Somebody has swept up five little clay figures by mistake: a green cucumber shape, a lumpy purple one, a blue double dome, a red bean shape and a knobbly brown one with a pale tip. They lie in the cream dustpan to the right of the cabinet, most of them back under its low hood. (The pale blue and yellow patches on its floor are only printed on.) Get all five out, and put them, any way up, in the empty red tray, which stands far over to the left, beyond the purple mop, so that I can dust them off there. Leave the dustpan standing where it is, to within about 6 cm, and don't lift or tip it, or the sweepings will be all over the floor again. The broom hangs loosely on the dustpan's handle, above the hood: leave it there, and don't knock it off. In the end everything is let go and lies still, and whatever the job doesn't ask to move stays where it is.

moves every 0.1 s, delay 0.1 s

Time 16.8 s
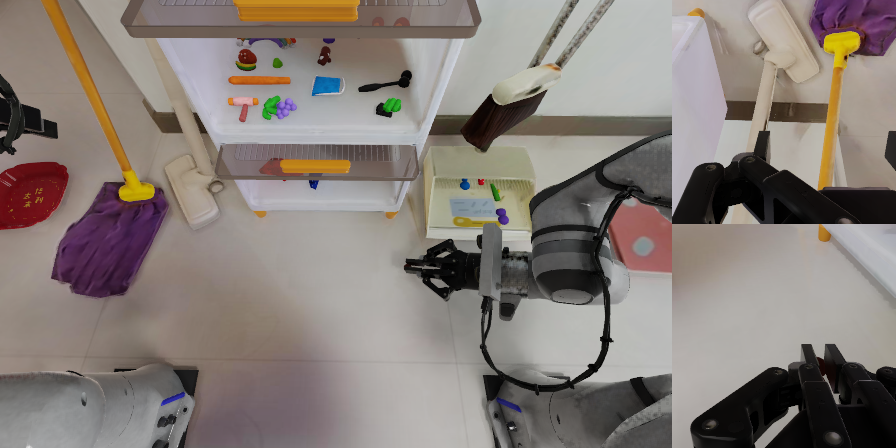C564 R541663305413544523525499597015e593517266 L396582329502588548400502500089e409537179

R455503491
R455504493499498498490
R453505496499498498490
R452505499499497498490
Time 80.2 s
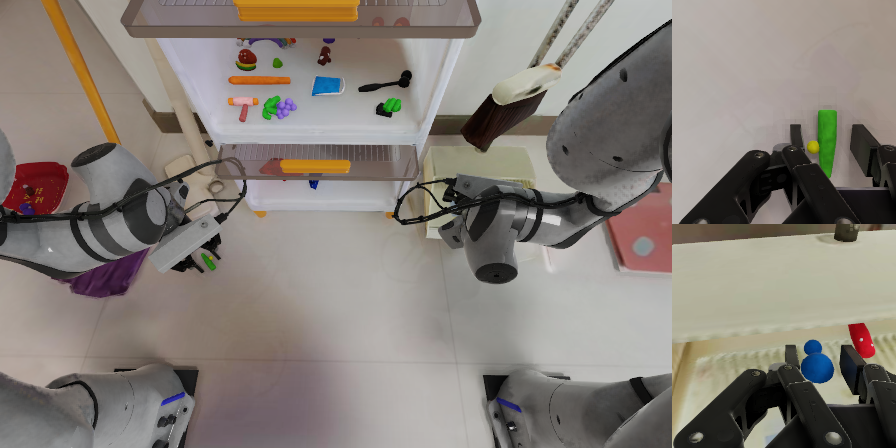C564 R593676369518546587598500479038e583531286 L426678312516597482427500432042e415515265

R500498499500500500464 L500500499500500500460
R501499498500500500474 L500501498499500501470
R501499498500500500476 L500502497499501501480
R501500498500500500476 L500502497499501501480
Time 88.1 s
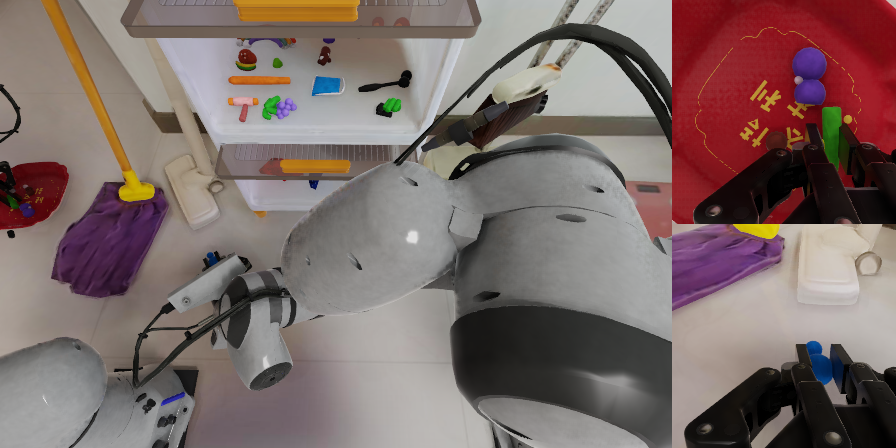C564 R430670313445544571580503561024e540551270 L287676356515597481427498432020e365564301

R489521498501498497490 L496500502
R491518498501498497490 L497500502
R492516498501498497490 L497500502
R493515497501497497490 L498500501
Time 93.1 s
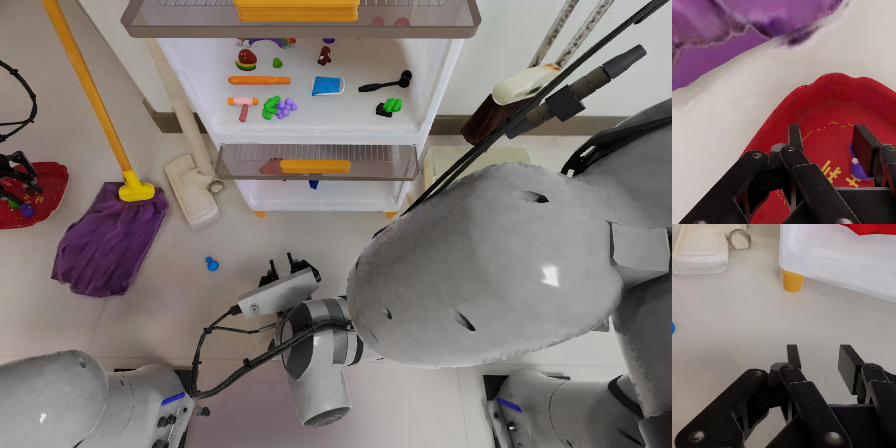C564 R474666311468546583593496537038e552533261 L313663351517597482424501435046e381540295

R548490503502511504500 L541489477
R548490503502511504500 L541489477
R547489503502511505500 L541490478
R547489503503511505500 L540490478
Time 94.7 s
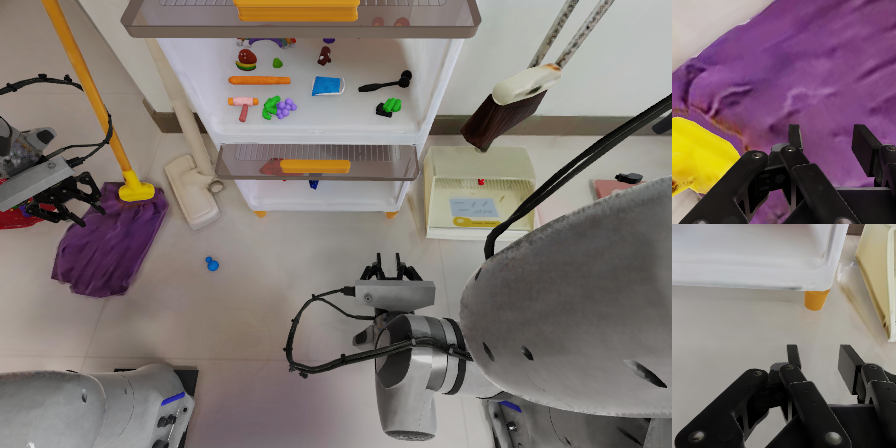C564 R535665312506544590600495496038e566522255 L358663336517597480424500434046e398520276

R544491515504511505500 L540491484
R543491517504511505500 L540492484
R543492518504511504500 L539492484
R541493521504510504500 L539492484
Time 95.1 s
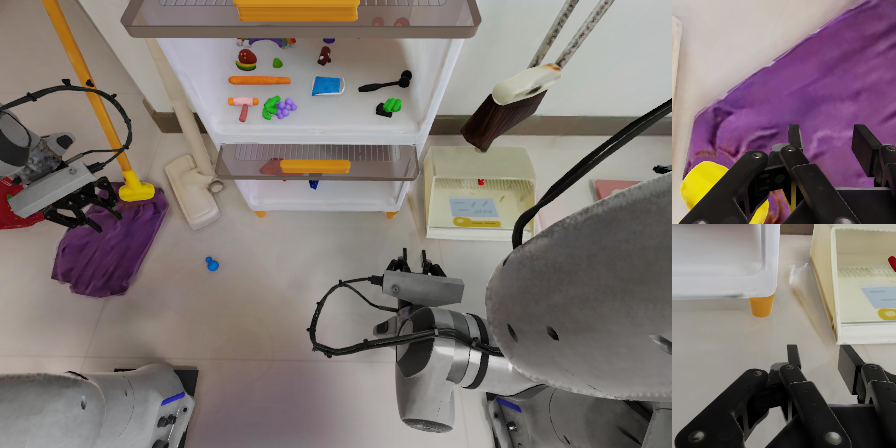C564 R550665315516543589599496484038e569520256 L369663332517597480424500434046e400517270

R540493523504509504500 L539492484
R538494526504507505500 L539492485
R536495529504504505500 L539492485
R535496531504501505500 L539493485
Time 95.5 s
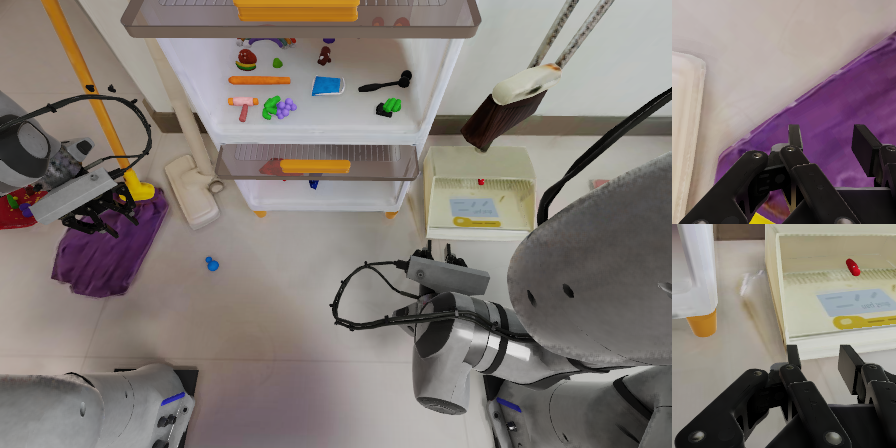C564 R565664319525542587597495474038e572520258 L381663329517597480425499434046e402515265

R534496532504500504500 L539493486
R533497534504499504500 L539493486
R531497536504499504500 L539493486502500501500
R530498538504498504500 L538493486
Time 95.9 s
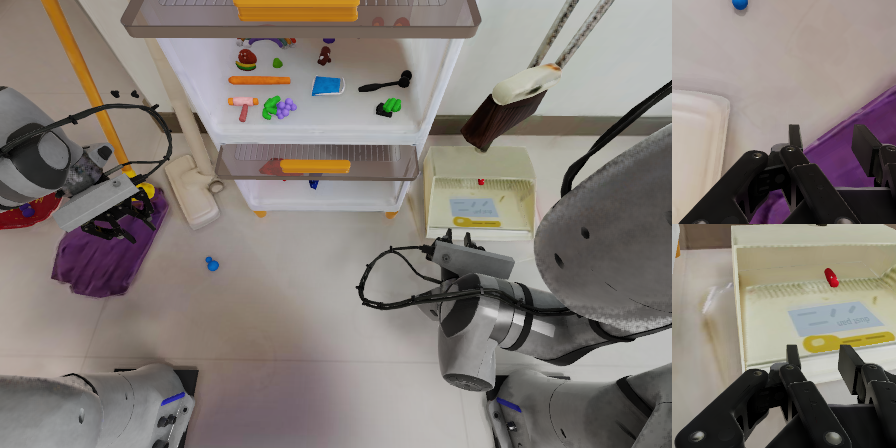C564 R578665327526541587596496473038e576520262 L392663325516597480424499435046e404514260

R529499540504498504500 L539494486
R529500542504499504500 L539495487
R528502543504499504500 L540497487
R525506547503499503500 L541499487
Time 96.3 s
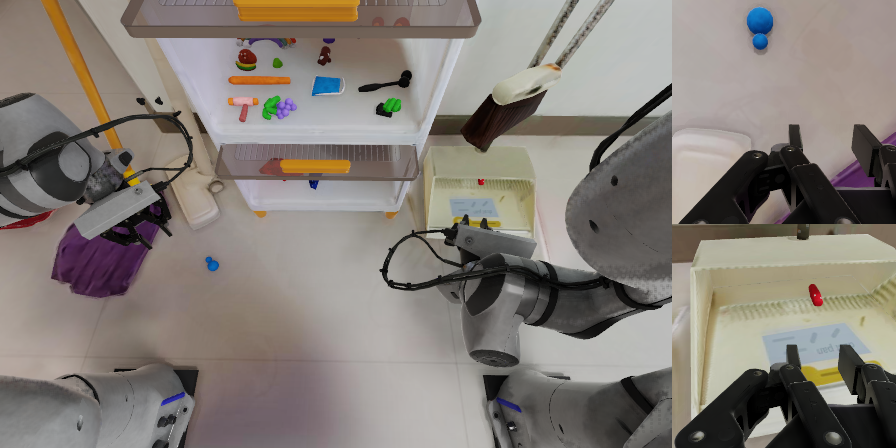C564 R589664336526540588596497474038e581520266 L402663321515597479423498436046e405513256

R522509550503499503500 L541500488502498500500
R519512550503499503500 L538501488502498500500
R512513541502499503500 L529500491502498500500
R507515538501498503500 L525500493502498500500
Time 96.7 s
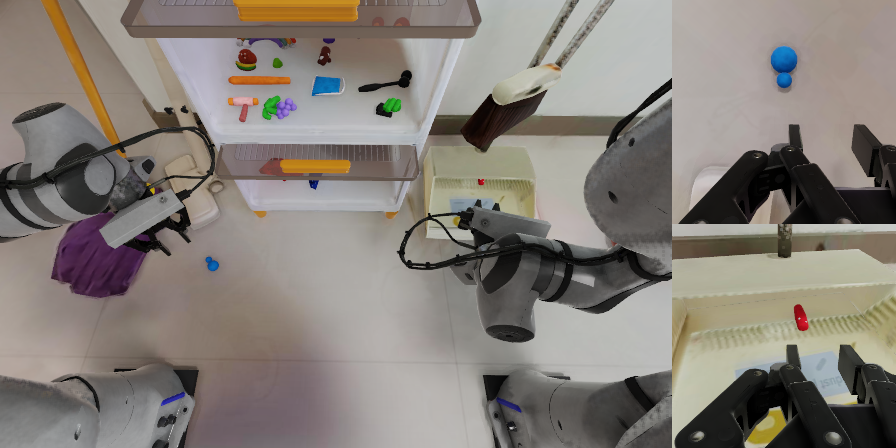C564 R598664346526537589596497473038e584521271 L413665318515597479423498436046e407512255

R503515535501498504500 L521500494502497500500
R502514534501498504500 L520500495502497500500
R502513532501499504500 L518500495502498500500
R501513530500499503500 L516499496
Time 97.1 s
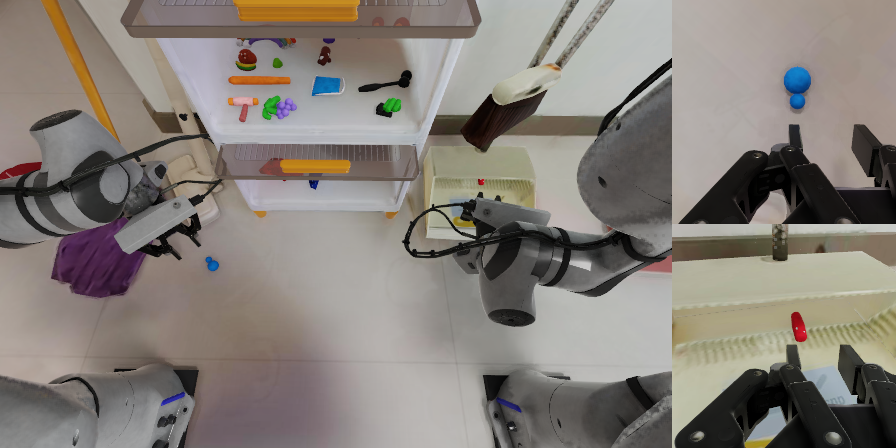C564 R600666352526537589596497474038e584524276 L418666316515597480423498436046e409512255

R500512527500498503500 L514499497
R499510525501498503500 L513499498
R500509524501498503500 L512499498
R500509523501499504500 L512500498
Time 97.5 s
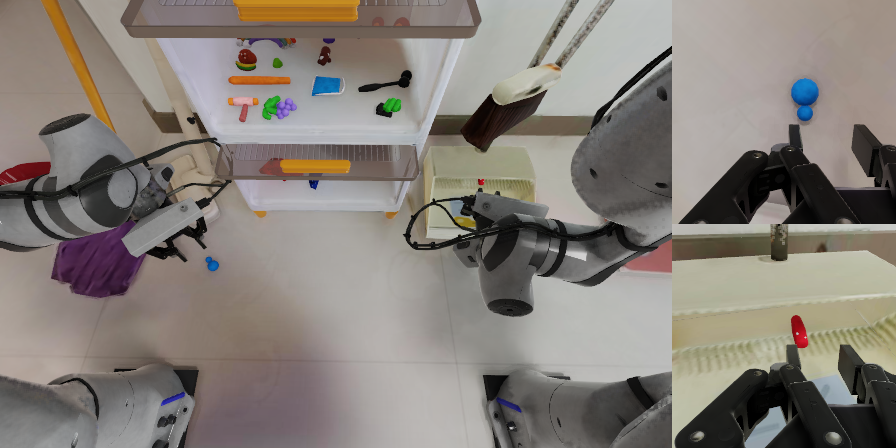C564 R602668356526537589596497473038e584526279 L421667315515597480423499436046e409512255

R500509523501498504500 L512500498
R498508521501498504500e491510511 L509500498
R498507518501498503500e491509509 L507499499
R496506516501498503500 L505499499
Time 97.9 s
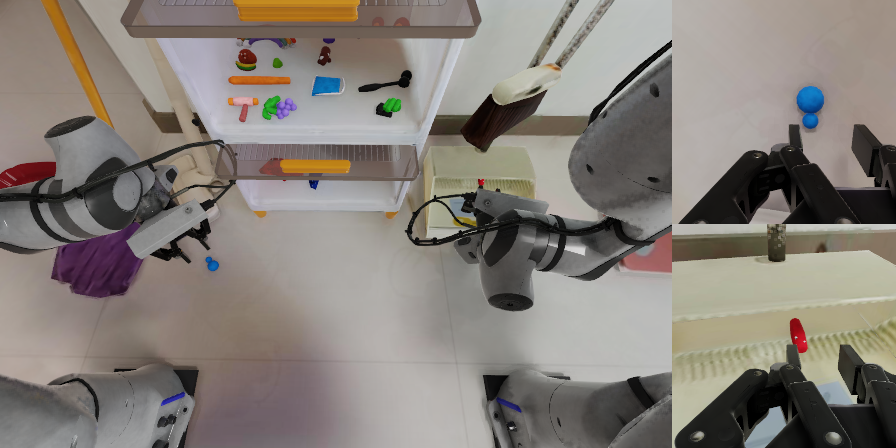C564 R603669358526537589596497473038e584527281 L423667315515597480423499436046e410512255

R493505514501498503500 L505499500
R492505514501498503500 L505499500
R492505514501498503500 L505499500
R493504512501498503500 L504498500
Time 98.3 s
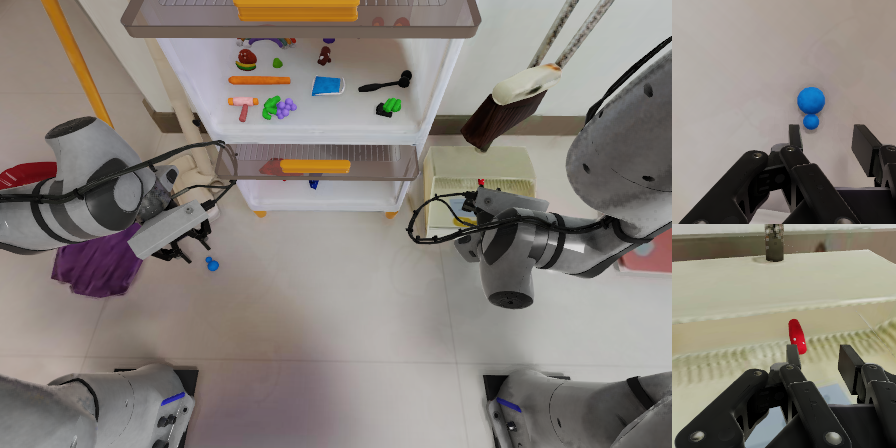C564 R603669360526537589596498473038e583527281 L423667315515597481423499436046e410512255

R496504508 L503498500
R498503504 L501498500
L500498500
L499498500
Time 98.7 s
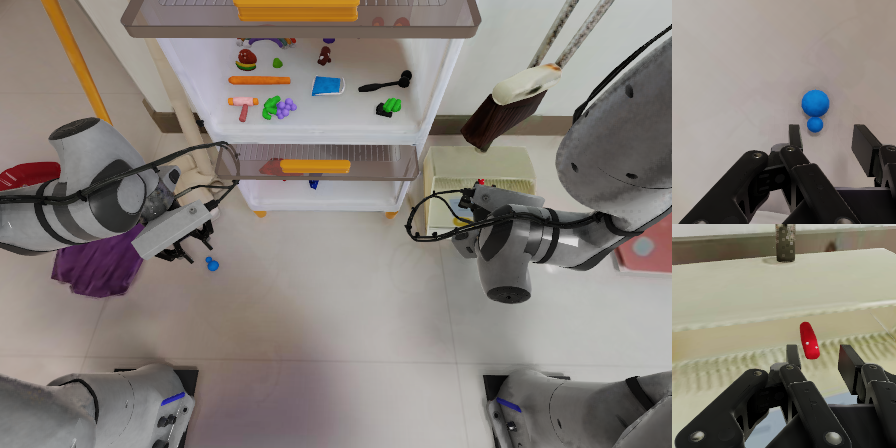C564 R602670362523537590597500475038e582529283 L424668315515597481424499435046e410512255

L499498500
R500498499 L499498500
R500498499
R500498499
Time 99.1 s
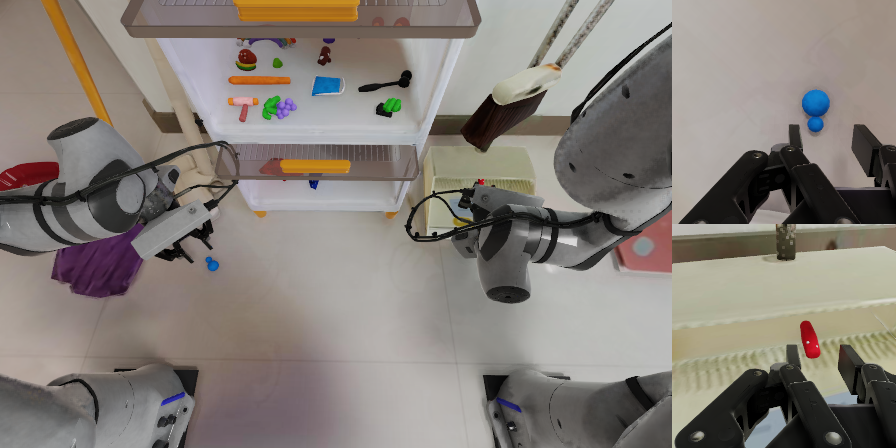C564 R602671362523537590597500475038e582529283 L424667315515597482424499435046e410512254

R500498499
R500498499
R500498499
R500498499
R502502506 L506507494
R504504511 L511513490
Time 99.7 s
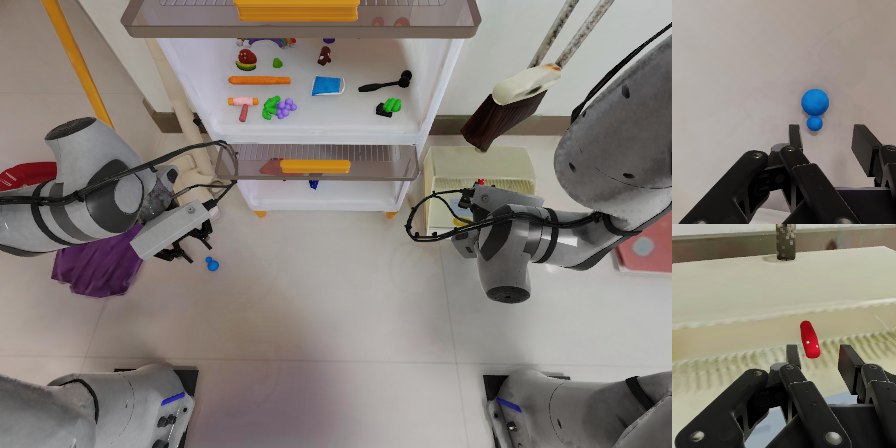C564 R602671362523537590597500475038e582529283 L424667315515597482425500434046e410512254

R505506514 L514517488
R507509518 L511520491
R507512518 L507521495
R507514518 L503520498
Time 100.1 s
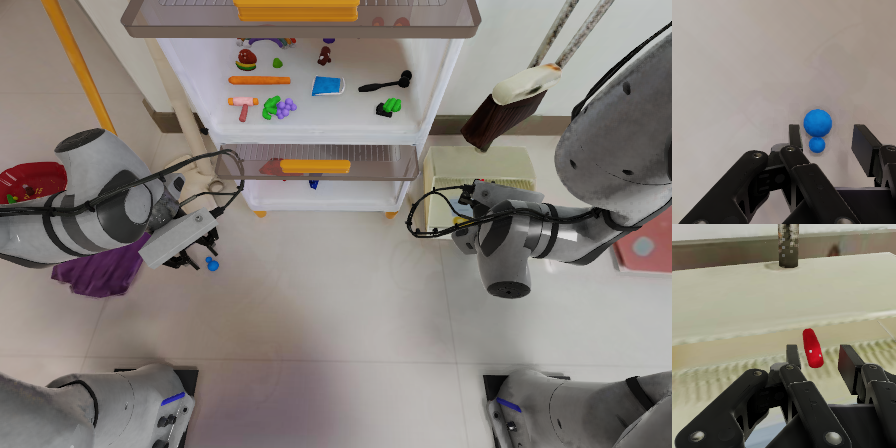C564 R602670365523537590597500475038e582530284 L428670311516597482425500433046e411512255

R507514516 L502519500
R506514514 L501517500
R506513513 L502516501
R506513513e492513512 L502516501
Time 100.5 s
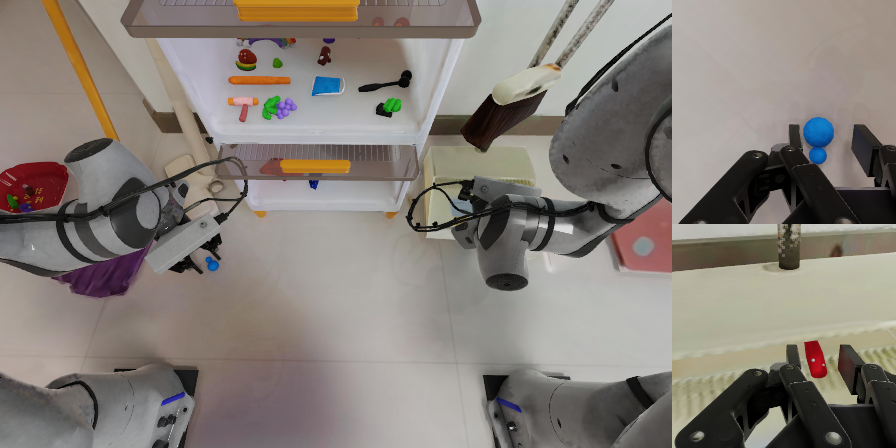C564 R603672369523537590597500475038e581532286 L428673310516597482426500433046e413513259

R506512512e491513511 L503515502
R504511510 L502513502
R501509507 L502510503
R499508505 L502508504
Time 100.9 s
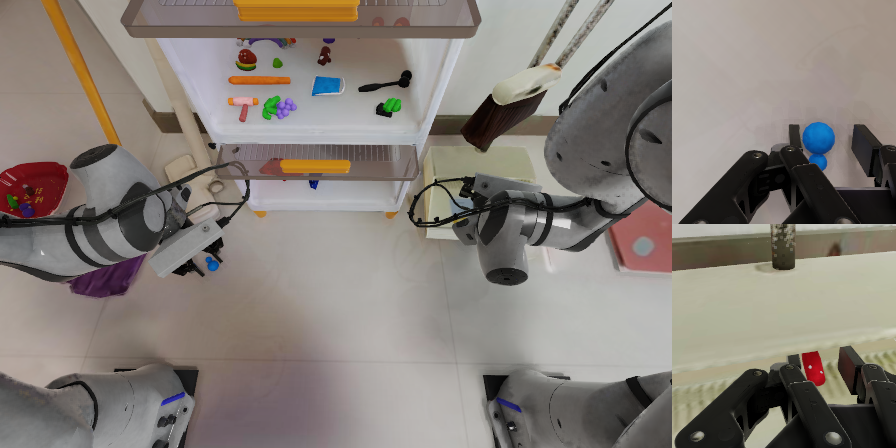C564 R605673372524537590597500474038e581533287 L428676309516597482426500433046e414514261

R500507503 L502507505
R500507503 L502506505
R500507503 L502506505
R500506502 L502506504
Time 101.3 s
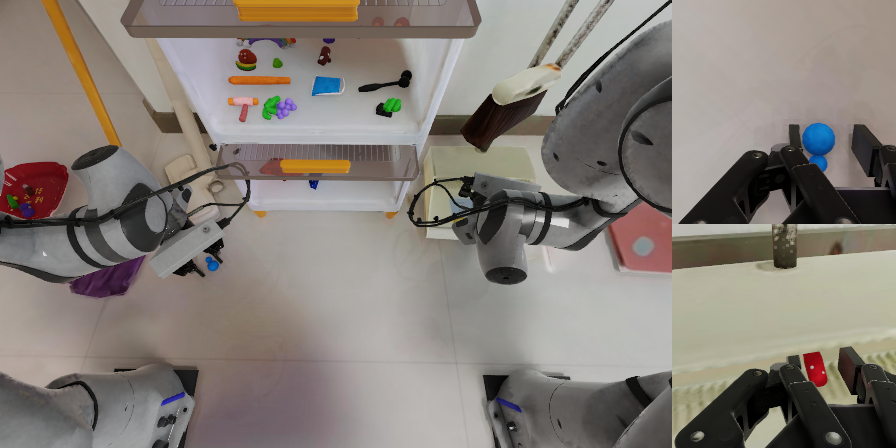C564 R605674372524537590597500475038e580534288 L429676309516597482425500434046e415514262

R500505502 L501505504
R500503501 L500503503
L499501502
hold
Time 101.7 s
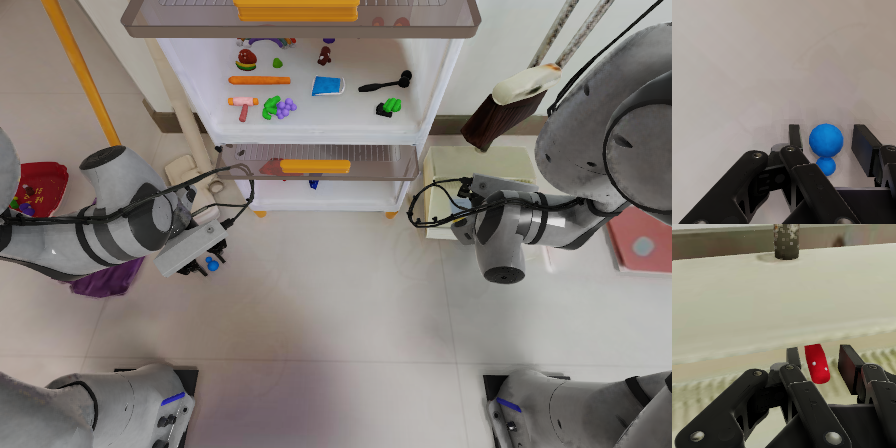C564 R605675373523538590597500475038e579535289 L429678310515597481424499435046e416515264

hold
R500498499 L498499499
R500498499 L498499499
R500498499
R500498499
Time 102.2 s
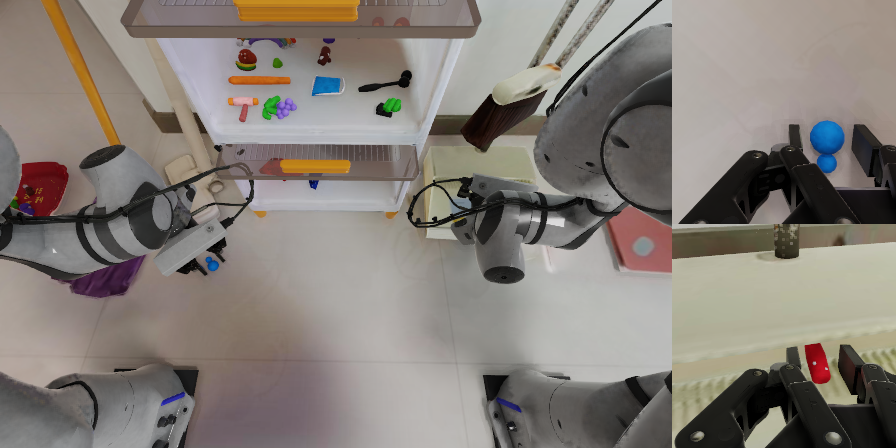C564 R605676373523538590597500475038e579536289 L429678311515597481424499435046e416515265

R500498499
L501499498
R500498499 L501499498
R500498499
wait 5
R500498499500500500462 L500499499500499500460
R500499499500500500462 L500499499500499500460
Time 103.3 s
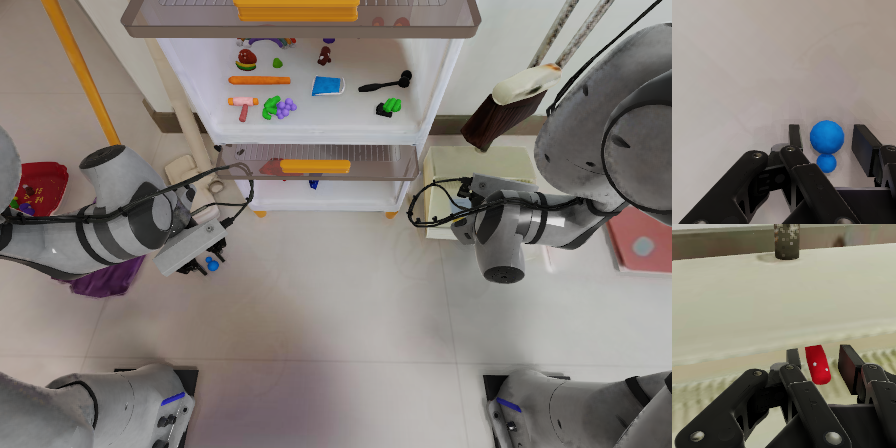C564 R605675373523537590597500475036e579536289 L429678311515597482424500435044e416515264

R500499499500500500466 L500500498500499500460
R500500499500500500476 L499501497499499500468
R500500499500500500485 L500501499499500500476
R500500500500500500485 L500501499500500500476
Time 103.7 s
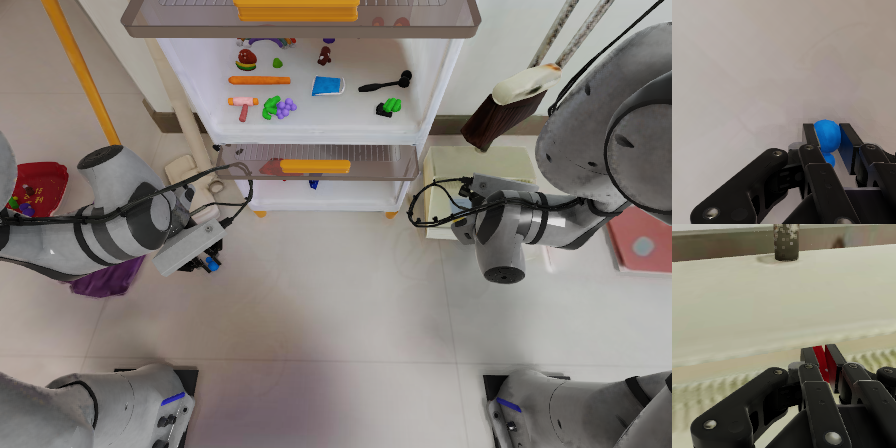C564 R605675372523537590597500475015e579535289 L429677310516597482424500435024e415515264

R500500500500500500485 L500501499500500500476
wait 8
R496495487 L497489500
R493489473 L494477502
R491486468 L493471503
R488481461 L488465506
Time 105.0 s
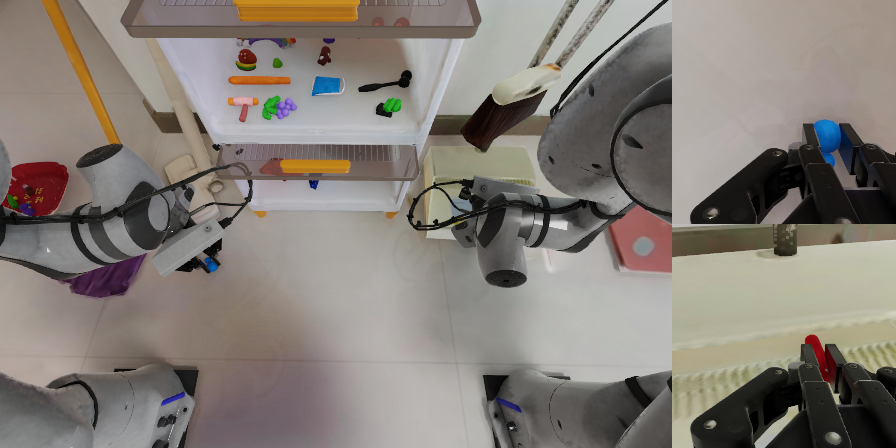C564 R604675369523539589597500475015e579534287 L428676310515597481424499435024e414514262

R486478458 L484463507
R484477455 L481464507
R481479454 L476469509
R478480455501501497490 L472474510
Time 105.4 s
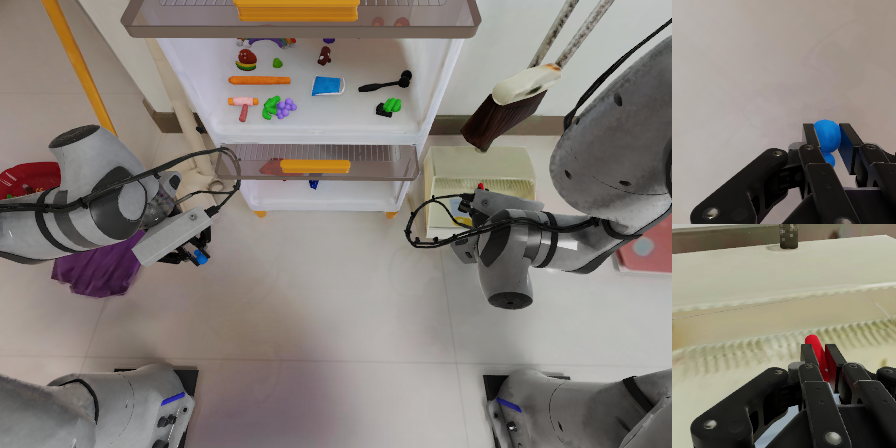C564 R599671357522539589597502475015e579528280 L424667312516597481424500435024e410512253

R477481457501501497490 L470479511
R475482459501501496490 L467485513
R473484461501501496490 L466489516
R471486463501501496490 L465492518
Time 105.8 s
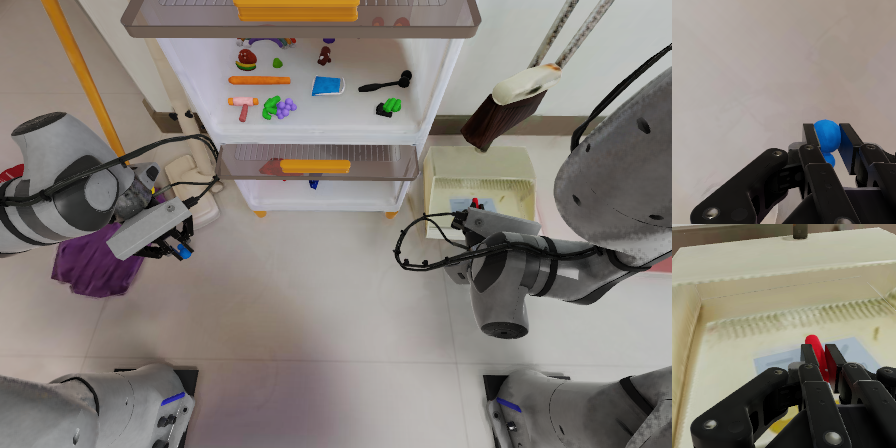C564 R591668344522540589597503475015e579524272 L417663314516597482425500434024e406511248

R469487465501500497490 L463494519
R467488467501500497490 L462495519
R467489469501501496490 L461497519
R465489471501501496490 L460499520498502501490
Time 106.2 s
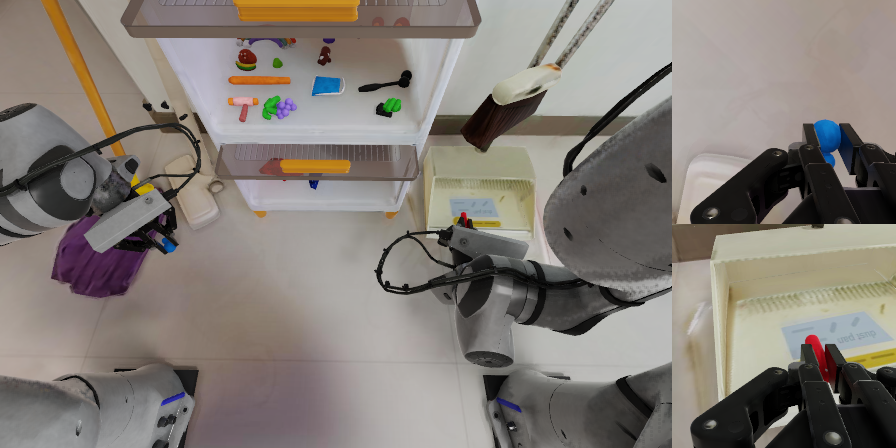C564 R581666334522541588597503475015e576521265 L408661317517597483426502433024e405511248

R463490473501501496490 L459500520498502502490
R462491474501501496490 L459501520498502502490
R460492477501499497490 L458501520498503502490
R457493480501498497490 L458501519498503502490
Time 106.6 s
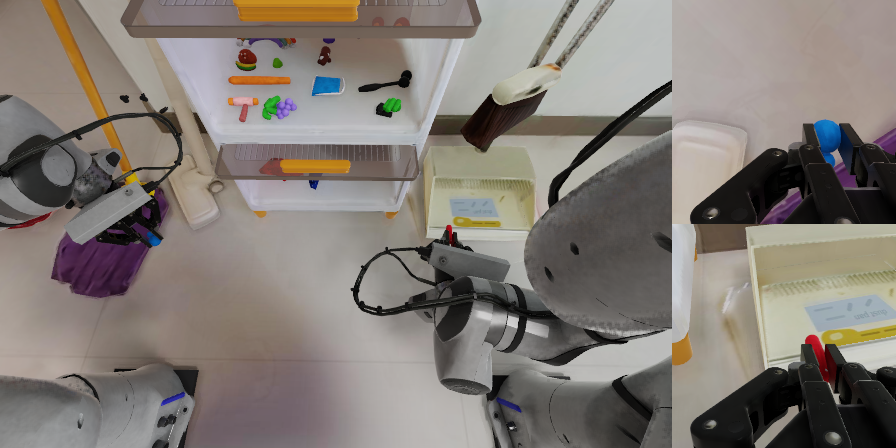C564 R570665324522542588597503475015e573520259 L398661321517597483426502432024e404512251

R456494483501497497490 L458500519498503502490
R454495486501495496490 L458500519498502501490
R452496487501493496490 L457500519498502501490
R452497488501492496490 L457500518498502501490
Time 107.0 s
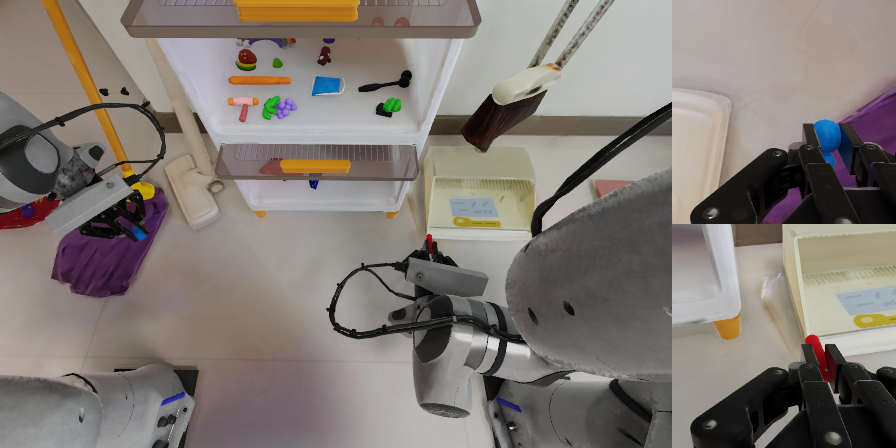C564 R556664318517542589598503480015e570519255 L389661325517597483426501433024e403513256

R452498490501491496490 L457501519498502502490
R451500491501491496490 L458501519498503502490
R450501493501491496490 L458501519498503501490
R449503495500491496490 L458501518498502501490
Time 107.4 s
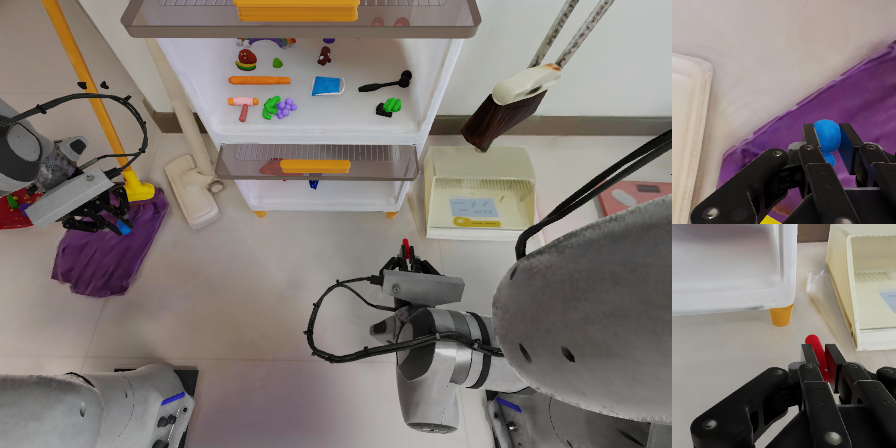C564 R542662315507541591600504491015e569519252 L379660328517597483426501433024e402514261

R448506496500491495490 L457501518
R447508498500491496490 L458501518
R445510498500491496490 L459501519
R444511499500491496490 L459501519
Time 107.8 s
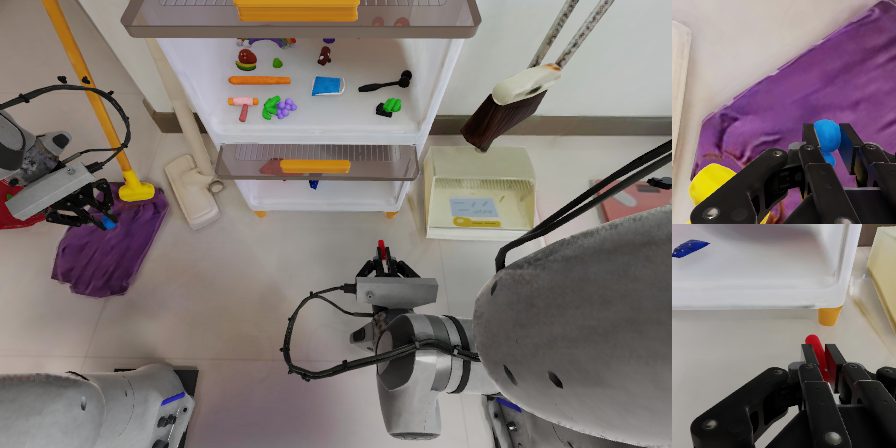C564 R528660314498541591600503500015e567520251 L369660332516597483426500433024e400516266

R444512499499490496490 L459502520
R444513499499490496490 L459502519
R444513498499490496490 L459502519
R444514498498490496490 L459502519
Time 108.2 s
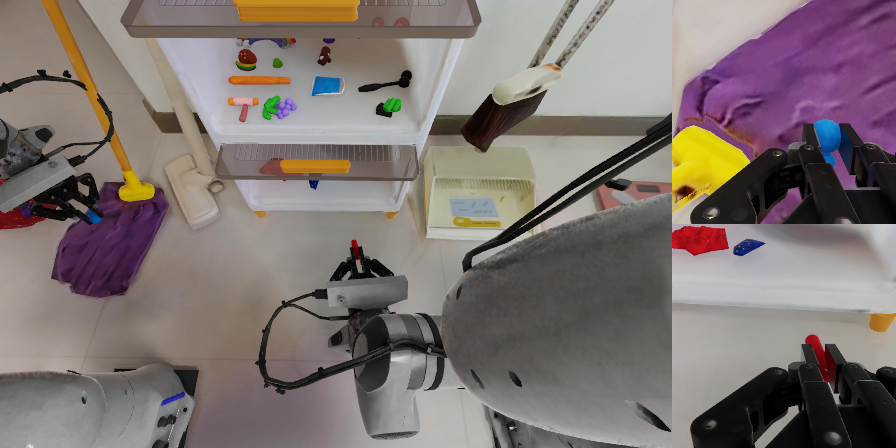C564 R513660314489540591599503511015e563522252 L359660335516597483426500433024e398518271

R443514497498490496490 L458502519
R443515498498490496490 L458502519
R443515498499490496490 L458502519
R443515497499490496490 L458502518
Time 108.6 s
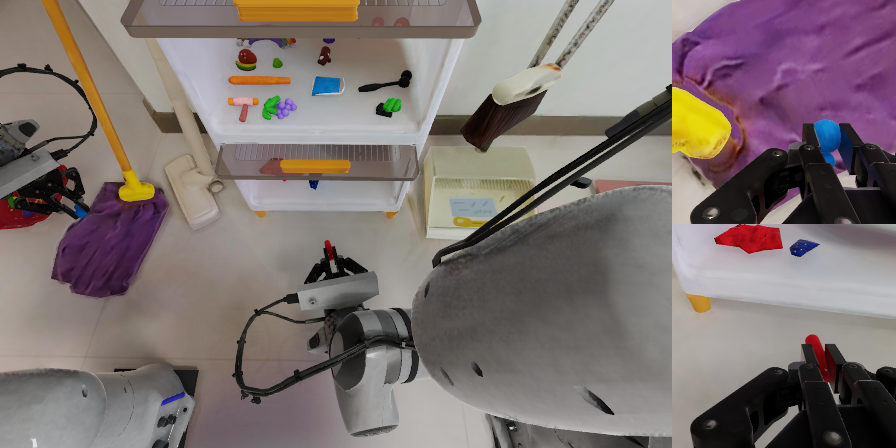C564 R498660314480540590598502521015e560525254 L350660339516597483426501433024e396521277

R443516497498490497490 L458502518
R443516497498491497490 L458502518
R443516497498491497490 L458502519
R442516497499490496490 L458503519
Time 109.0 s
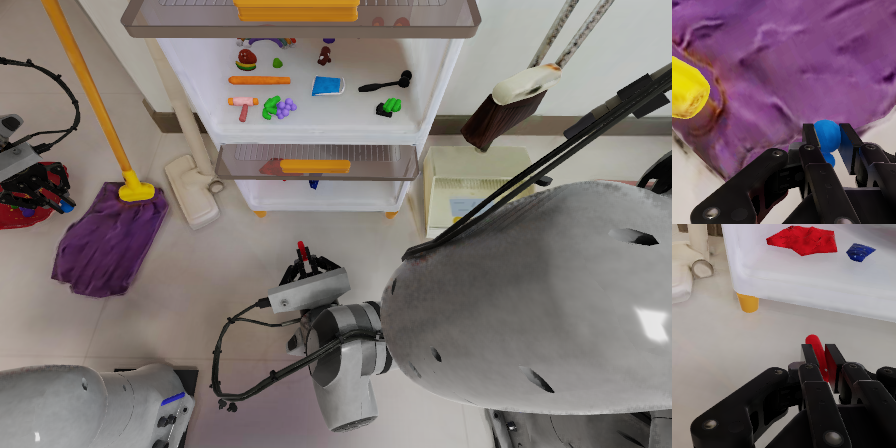C564 R483660314471540587595502531015e556528256 L340660343516597483426501433024e393525282

R442517497499490496490 L458503518
R442517497499490496490 L458503518
R442517498498490497490 L458504518
R442518498498490497490 L459504518
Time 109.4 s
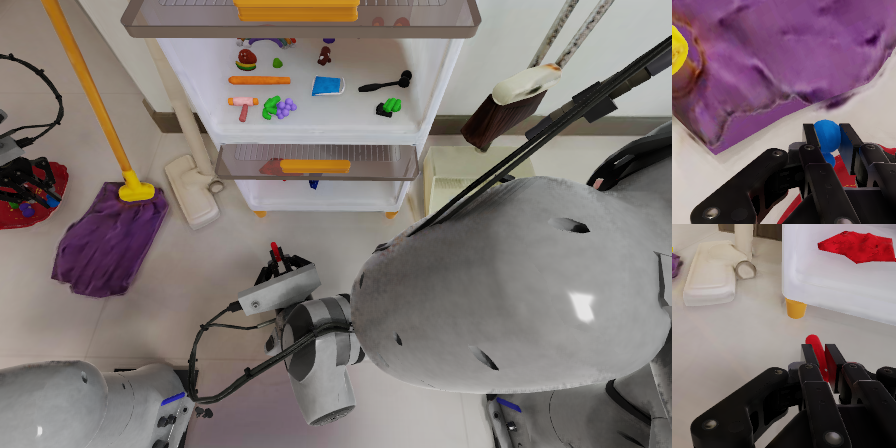C564 R468660313462539584591502540015e552531257 L330659346516597483426500432024e389529286

R442518498498490497490 L459507518
R442518498499490496490 L460510518
R442518498499490496490 L461513518
R442521499499490497490 L465520518
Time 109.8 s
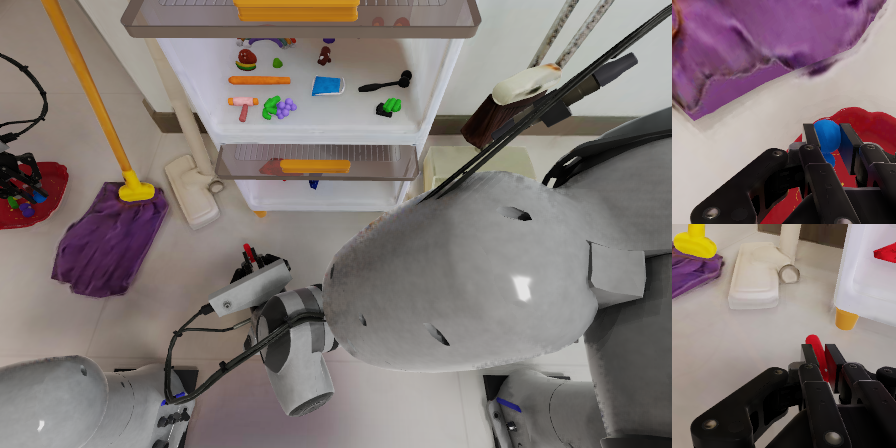C564 R453660313454540579587502550015e548535260 L320660350516597483426500432024e385534291

R442523499498490497490 L468526517
R445525499498490497490 L472528516
R457524499499492497490 L479524513
R466529501499495497490 L484522511
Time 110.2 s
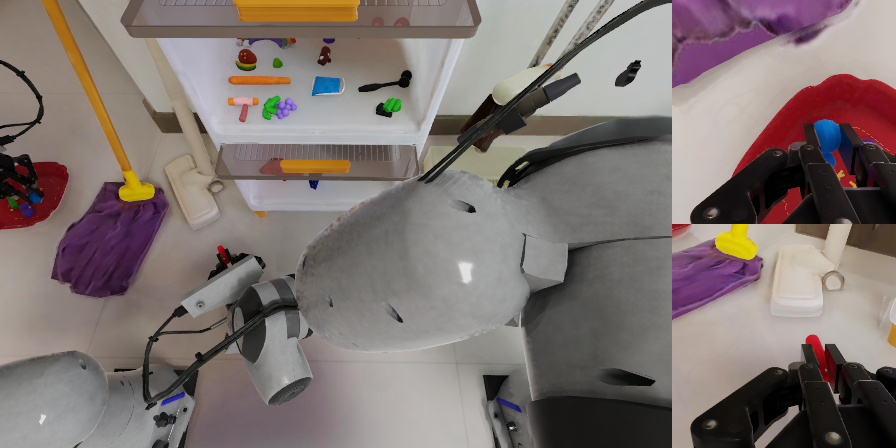C564 R439661312446540574581501558015e544541262 L313666352516597482426500432024e381541296

R474532501499498497490 L488519509
R477534501499499497490 L490517509
R479533500499499497490 L491516508
R480530499499499497490 L491515507
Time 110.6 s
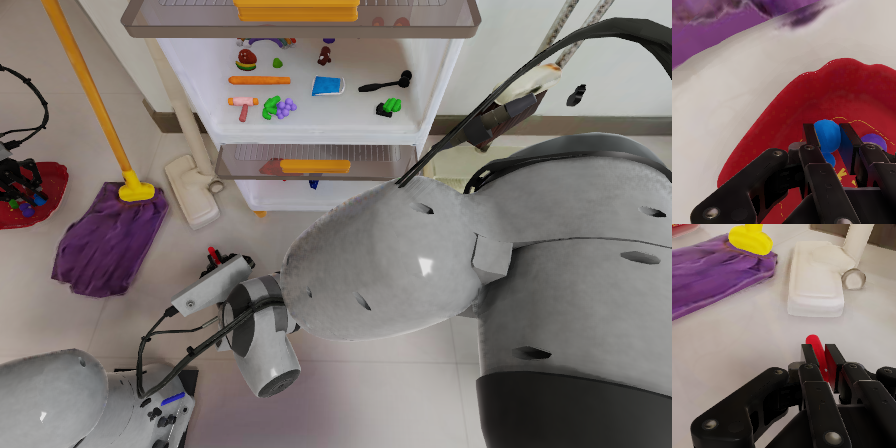C564 R433665313445540573580501560015e541546264 L310671353516597482426499432024e378545298

R482527498 L491513507
R484525498 L491512507
R485524498 L491512507
R486524498 L492512507
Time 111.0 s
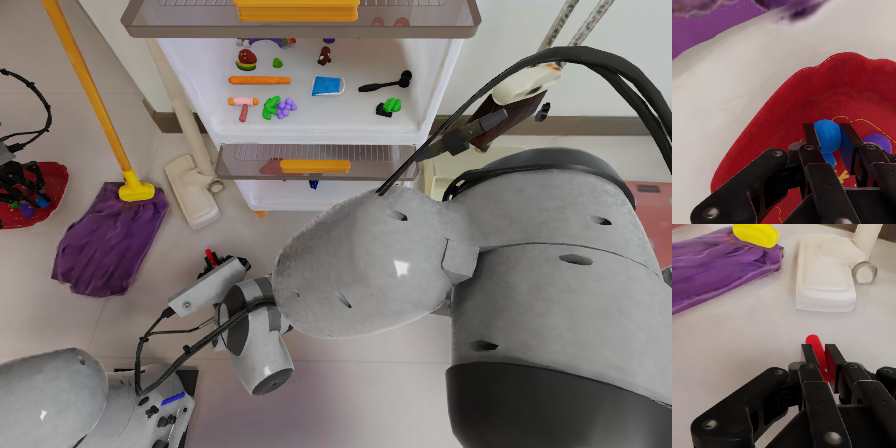C564 R430669313444540573580501560015e538550265 L310673353517597481426499432024e377548299

R487524499 L492512507
R489522498 L492510507
R491519498 L492508507
R492517498 L492506507
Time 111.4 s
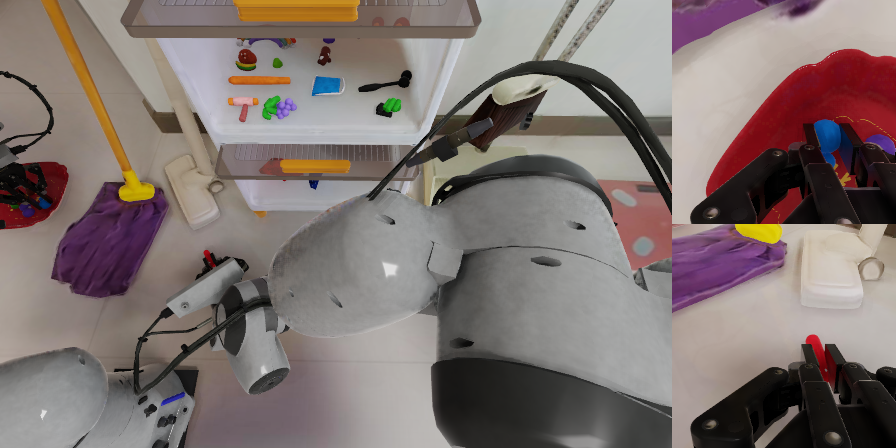C564 R428671313444540573580501560015e537552265 L310675354517597481426500432024e377549300

R493516498 L493505507
R494515498 L494505506
R494516497 L496504504
R495514498 L497503502
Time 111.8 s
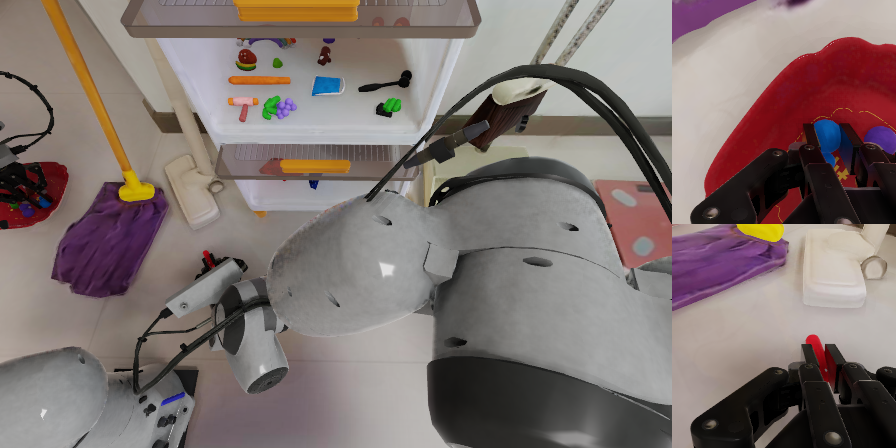C564 R428672313444541572579500561015e536553265 L308676355516597481425500433024e376550301

R496511499 L499501501
R498506500
hold
hold
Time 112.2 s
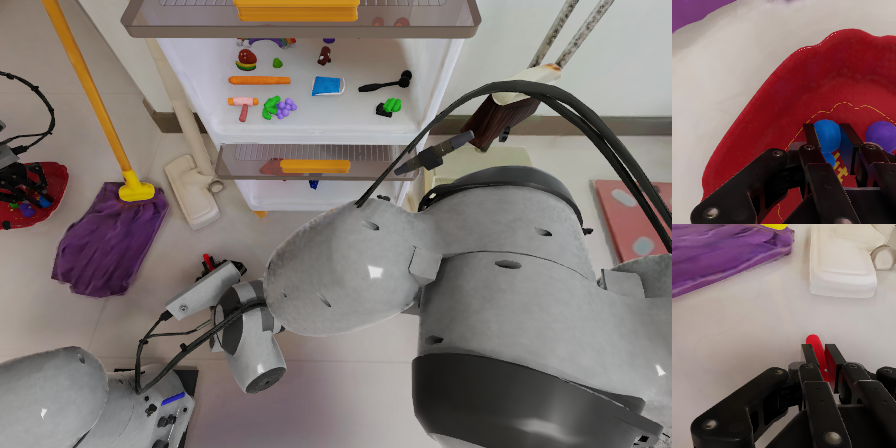C564 R426675313444542572579499561015e535556266 L308677355516597481425499434024e376551301

R502499500
R503499500
R503499500
R503499499
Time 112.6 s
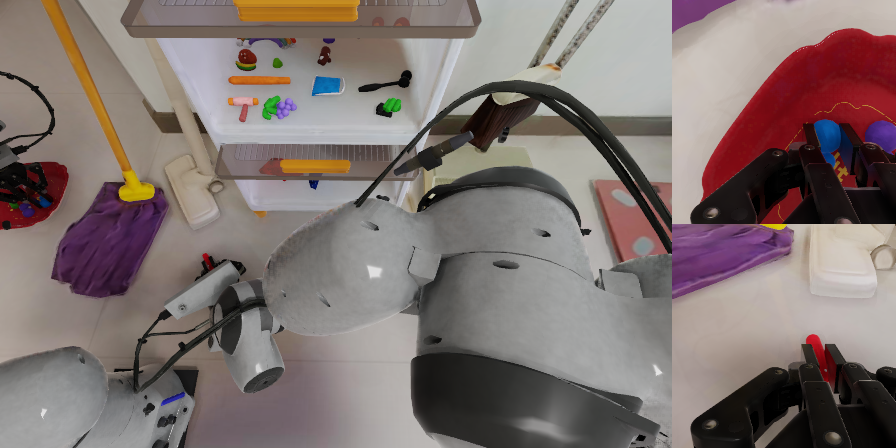C564 R426675313445542572579500561015e535556266 L308677355516597481425499434024e376551301

R502499499
R502499499
R502499499
R502499499
R502499499
R502499499
R502499500
R502499500
R502499500
R502499500
R502499500500500500518 L501499499500500500514
R502498500500500500518 L501499499500500500513
R502498500500500500518 L501498499500500500513
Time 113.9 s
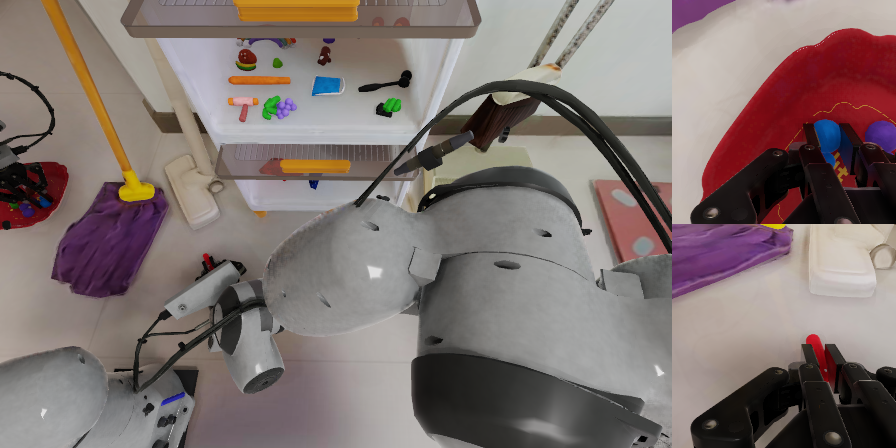C564 R426675313445542572579499561019e535556266 L308677355516597481425499434028e376551301

R500496500500500501509 L501497500500500500505
R506482497 L503477499
R513468493 L505456499
R523465492500502501500 L518451493
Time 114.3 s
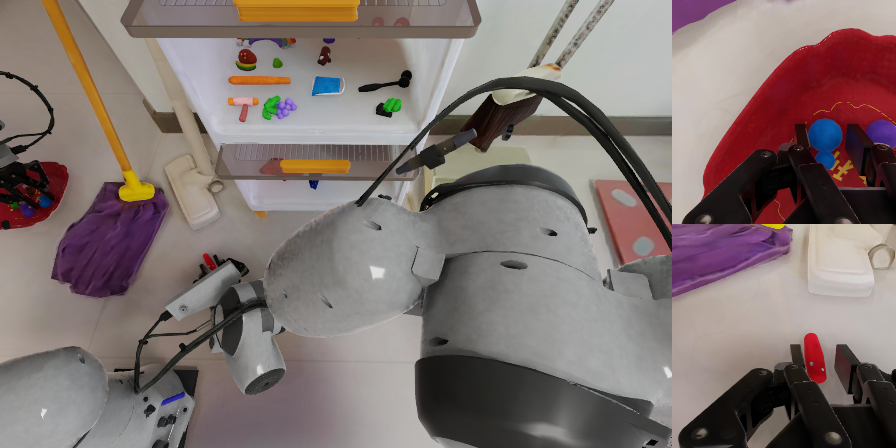C564 R427674312445542572579499561033e536554265 L307675356516597482425500434037e376550300

R530466493500503501500 L531453486
R533472494500504501500 L538462480
R536480497500505501500 L545476476496499500500
R538486500500506502500 L548486474496499501500
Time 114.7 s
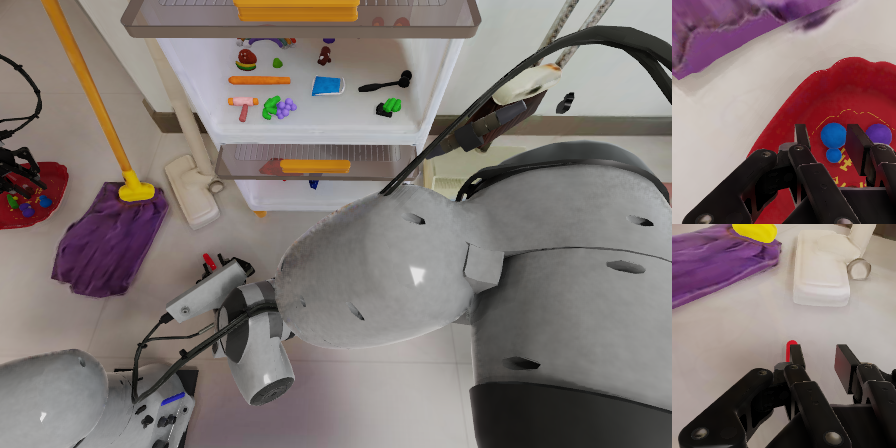C564 R434666310447543573580499560033e541546263 L314663356517597484425503434036e381541295

R539489503500507503500 L548493473497499502500
R539491504501508503500 L547496473497499503500
R538490504501508503500 L546496474498499503500
R537489503501507504500 L545495475498499503500
